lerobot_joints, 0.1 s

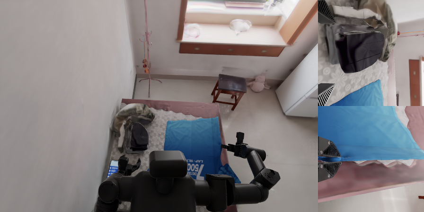R joints -22 -67 40 -69 -82 38 16, 435 -489 106, 43 27 -86, -5 -95 -32, 9. L joints 58 11 5 -143 8 23 -3, 276 223 206, 82 -14 -56, -16 -99 1, 103. Camera -114 24 1466, 56 2 -83, 6 -100 1
{"right_j1.pos": -22.2, "right_j2.pos": -67.2, "right_j3.pos": 39.8, "right_j4.pos": -69.0, "right_j5.pos": -81.7, "right_j6.pos": 38.2, "right_j7.pos": 15.7, "right_grip.pos": 9, "left_j1.pos": 57.6, "left_j2.pos": 11.3, "left_j3.pos": 5.2, "left_j4.pos": -143.0, "left_j5.pos": 8.0, "left_j6.pos": 22.6, "left_j7.pos": -3.5, "left_grip.pos": 100}

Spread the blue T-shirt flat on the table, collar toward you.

{"right_j1.pos": -25.0, "right_j2.pos": -61.9, "right_j3.pos": 41.9, "right_j4.pos": -60.0, "right_j5.pos": -75.6, "right_j6.pos": 36.1, "right_j7.pos": 21.0, "right_grip.pos": 0, "left_j1.pos": 57.6, "left_j2.pos": 11.3, "left_j3.pos": 5.2, "left_j4.pos": -143.0, "left_j5.pos": 8.0, "left_j6.pos": 22.6, "left_j7.pos": -3.5, "left_grip.pos": 100}
